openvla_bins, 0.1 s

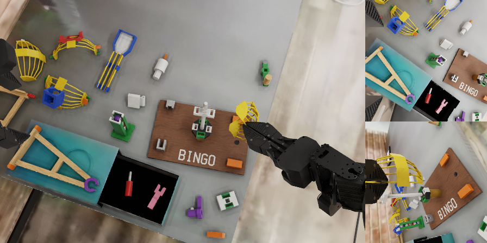R 146 18 832, -55 -41 73, -75 62 -22, 2. L -324 -15 791, 25 25 94, 28 91 -32, 108. Camera 1013, 0 -33 -94

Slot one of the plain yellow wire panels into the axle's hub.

127 128 129 128 128 128 0 128 128 128 128 128 128 255
